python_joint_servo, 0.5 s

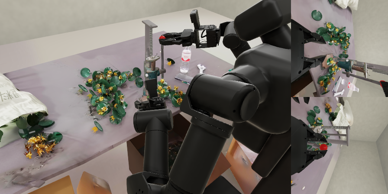R joints -27 -24 15 -131 -33 63 0, 581 -57 382, 82 52 -24, 56 -81 15, 33. L joints 13 40 -13 -139 48 43 31, 436 161 158, 84 -21 -50, -25 -97 0, 53. Camera -192 565 815, 64 -42 -64, -55 -83 0
right.servo_j([-0.475, -0.423, 0.260, -2.281, -0.579, 1.100, 0.003])
right.gripper.move(0.033)
left.servo_j([0.229, 0.695, -0.226, -2.420, 0.843, 0.753, 0.539])
left.gripper.move(0.053)

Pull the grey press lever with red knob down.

right.servo_j([-0.283, -0.728, 0.554, -2.659, -0.294, 1.035, -0.187])
right.gripper.move(0.029)
left.gripper.move(0.054)
